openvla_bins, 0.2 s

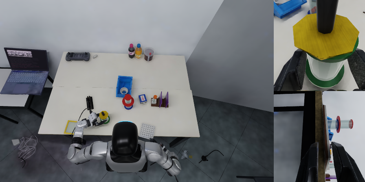R 102 354 1094, -73 -60 32, 3 -49 -87, 18. L -241 192 1091, 79 -24 56, 52 75 -41, 52. Camera 1129, 2 -48 -88

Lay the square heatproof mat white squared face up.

123 131 126 128 129 126 60 128 128 128 128 128 128 34
